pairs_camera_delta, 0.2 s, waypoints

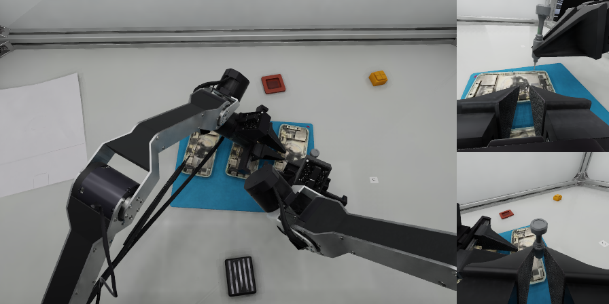R 167 25 615, 33 -47 82, 91 40 -13, 16. L 121 6 670, 82 44 36, -29 87 -40, 19. Camera 636, 0 -41 -91

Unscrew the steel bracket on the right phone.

R: position x=+1 y=+3 z=+6 rotation rx=-0.9 ry=+0.8 rz=-0.4 grip=-16 | L: position x=-2 y=+5 z=+10 rotation rx=-0.6 ry=-1.2 rz=-0.1 grip=-1
